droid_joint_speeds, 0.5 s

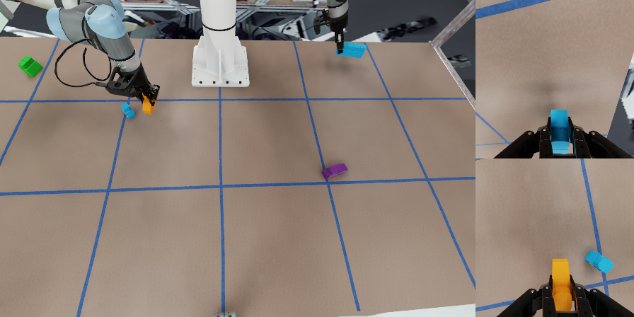R joints 21 -85 122 -84 104 87, 268 -283 73, 0 -1 -100, -21 -98 1, 31. L joints 43 -56 -134 -88 -74 -35, -46 584 69, 10 49 -87, -98 21 0, 32. Camera 805 4 703, -41 7 -91, 6 100 5

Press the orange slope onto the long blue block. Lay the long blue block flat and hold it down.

[0.10, 0.51, -0.04, -0.50, 0.07, 0.47, 0.83, 0.29, 0.27, -0.29, 0.10, 0.03, -0.31, 0.83]
